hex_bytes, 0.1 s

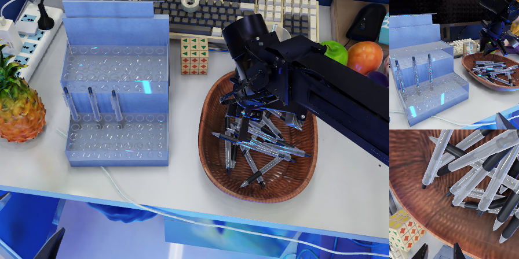R 110 618 477, -3 88 48, -19 47 -86, 20. L -195 539 211, 52 2 85, 85 1 -52, 88. Camera 724, 3 83 55, 100 -4 0

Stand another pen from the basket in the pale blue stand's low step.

8287E380C7AA8298D5C2D800800800800800800000
